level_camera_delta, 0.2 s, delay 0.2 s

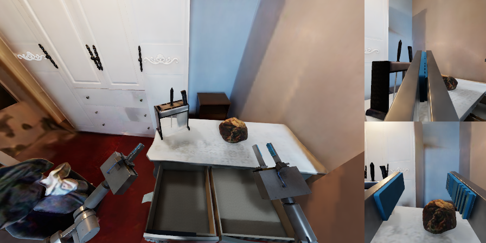R 321 370 291, -13 -35 93, 99 -1 13, 51. L -175 393 310, 62 -45 64, 71 0 -70, 0. Base. Camera 593, 0 63 77, 100 0 0

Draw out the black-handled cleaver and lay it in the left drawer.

R500500500500500500501 L500500500 B502520503
